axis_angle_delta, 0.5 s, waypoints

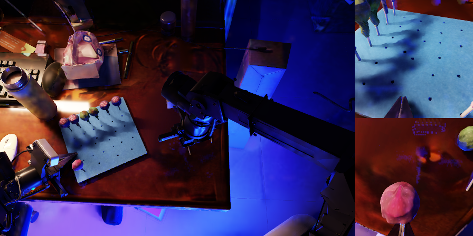R 356 -150 86, 5 14 -99, -17 -97 -15, 2. L 498 123 17, 17 -91 -38, -98 -19 0, 0. Camera 158 -3 766, 36 -21 -91, -51 -86 0

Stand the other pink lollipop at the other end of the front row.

right position: 3.1 7.6 1.3; rotation: 0.02 -0.90 0.44 50.1; gripper: 0.0
left position: -0.3 0.1 -0.5; rotation: 0.43 0.89 0.12 1.6
